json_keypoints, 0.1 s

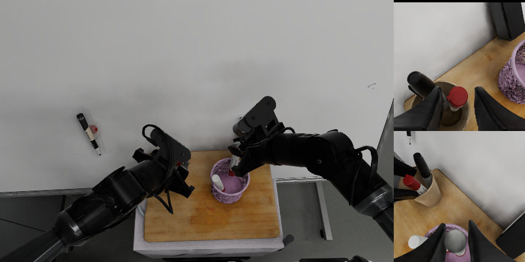R 264 -64 200, 37 53 -76, 71 -69 -13, 17. L 254 65 142, 58 -34 -74, -60 -79 -11, 30. Camera 14 15 813, 43 1 -90, -2 -100 -2
{"right": {"points": [219.3, -128.4, 291.0, 251.2, -51.9, 202.4, 277.2, -77.1, 197.5]}, "left": {"points": [184.4, 106.5, 230.8, 238.9, 45.6, 139.4, 269.1, 85.3, 144.7]}}

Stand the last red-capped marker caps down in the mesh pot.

{"right": {"points": [215.0, -130.6, 255.4, 253.2, -57.8, 167.4, 268.0, -72.3, 164.3]}, "left": {"points": [185.7, 107.1, 231.1, 241.9, 45.3, 141.4, 271.5, 84.8, 146.5]}}
